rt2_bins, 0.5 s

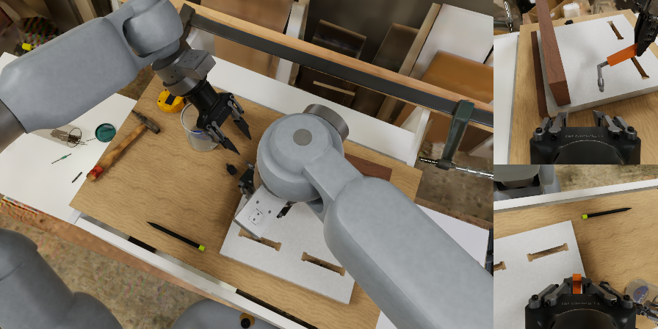R 342 83 504, 3 20 -98, 21 96 20, 14. L 460 162 461, -7 -60 -80, -99 17 -4, 41. Camera 167 18 1161, 34 15 -93, 42 -91 0

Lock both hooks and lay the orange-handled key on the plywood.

0 119 150 125 127 94 191 237 111 138 120 183 120 86 152
